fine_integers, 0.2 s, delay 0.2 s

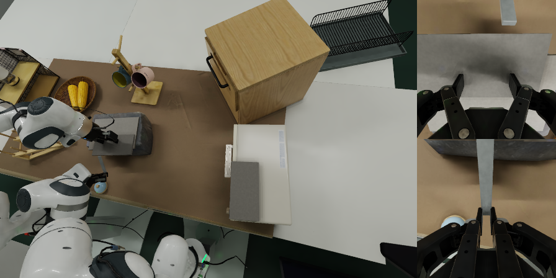R 275 41 100, 36 6 -93, 19 -98 1, 14. L 428 48 136, 0 0 -100, -18 98 -1, 71. Camera 255 -583 921, 30 20 -93, 20 -97 -15
27489,4114,10027,-30456,-2940,-5755,1365,42751,4845,13648,-2805,31260,-78,7050

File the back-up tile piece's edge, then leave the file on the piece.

28752,10692,8123,-29799,-2695,-8022,0,42657,4941,13327,-2813,31294,2,7006
